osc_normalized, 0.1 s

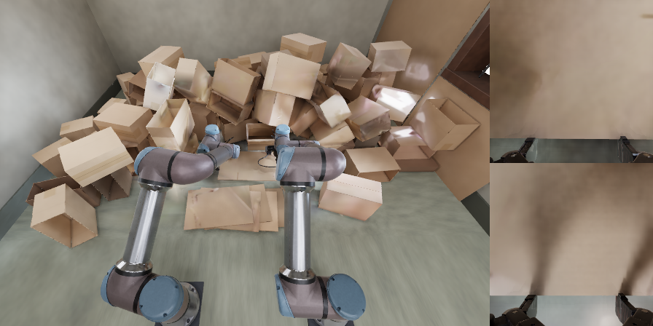R 766 -190 31, -1 -1 -100, 100 -6 0, 87. L 787 206 27, 0 1 -100, -100 5 0, 88. Camera -100 6 1046, 66 2 -75, -1 -100 -3

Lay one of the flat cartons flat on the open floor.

[0.001, 0.002, -0.027, 0.000, 0.000, 0.000, -0.99, 0.000, 0.000, -0.029, 0.000, 0.000, 0.000, -1.00]
